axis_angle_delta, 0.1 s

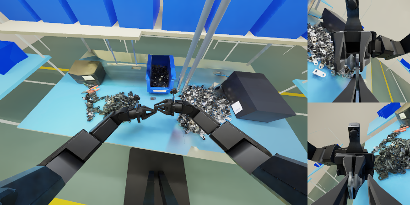R 434 9 196, 0 100 3, 79 1 -61, 27. L 410 21 182, 5 -100 3, -80 -2 60, 3. Base. Camera 217 26 625, 50 0 -87, -1 -100 0

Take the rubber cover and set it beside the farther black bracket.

right position: -0.1 0.0 0.1; rotation: 0.23 -0.60 0.77 0.3; gripper: 0.0
left position: 0.1 0.1 -0.1; rotation: 0.44 0.58 0.69 0.7; gripper: 0.0
base: 0.0 0.0 0.0
